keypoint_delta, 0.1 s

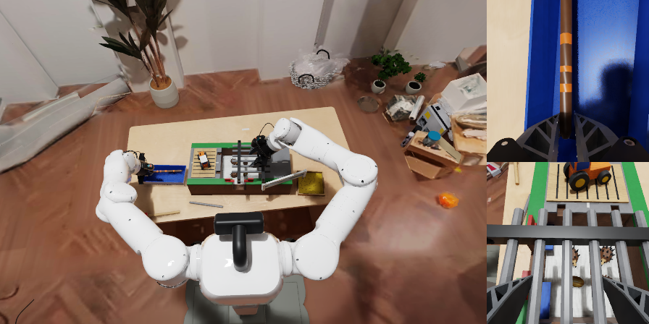R 11 1068 651, -59 81 0, 1 0 100, 64. L -493 1236 694, 19 92 34, 3 34 -94, 10. Camera 1273, -2 86 52, 100 2 0

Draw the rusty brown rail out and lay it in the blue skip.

R500500500500500517500500483 L500508500499496509500503491
